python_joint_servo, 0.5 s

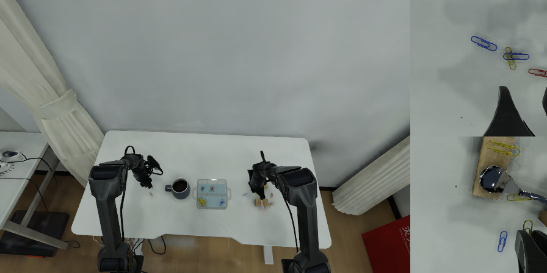R joints 16 133 -69 -2 31 90, 352 -200 59, -1 0 -100, -94 -34 1, 7. L joints 5 127 -69 3 34 47, 369 332 72, -1 1 -100, -72 -69 0, 35. Camera -84 10 1135, 57 3 -82, 4 -100 -1
right.servo_j([0.285, 2.322, -1.200, -0.037, 0.547, 1.563])
right.gripper.move(0.007)
left.servo_j([0.083, 2.225, -1.203, 0.059, 0.587, 0.814])
left.gripper.move(0.035)

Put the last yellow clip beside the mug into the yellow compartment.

right.servo_j([0.285, 2.322, -1.200, -0.037, 0.547, 1.562])
right.gripper.move(0.000)
left.servo_j([0.097, 2.300, -1.239, 0.047, 0.565, 0.882])
left.gripper.move(0.036)
